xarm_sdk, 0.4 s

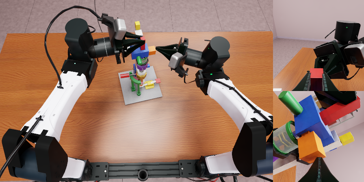R 408 -56 326, 32 95 2, 46 -17 87, 0. L 395 11 387, 19 -98 0, -98 -19 -1, 13. Camera 58 35 795, 37 -1 -93, -2 -100 1
right.set_servo_cartesian([408.4, -56.0, 325.9, 88.9, -29.1, 161.6])
right.set_gripper_position(0)
left.set_servo_cartesian([394.6, 11.1, 386.5, -55.8, -89.6, 156.9])
left.set_gripper_position(125)

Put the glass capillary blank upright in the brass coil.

right.set_servo_cartesian([400.9, -50.9, 323.7, 89.0, -29.6, 163.1])
left.set_servo_cartesian([397.0, 10.8, 378.6, -94.9, -89.9, 195.6])
left.set_gripper_position(0)
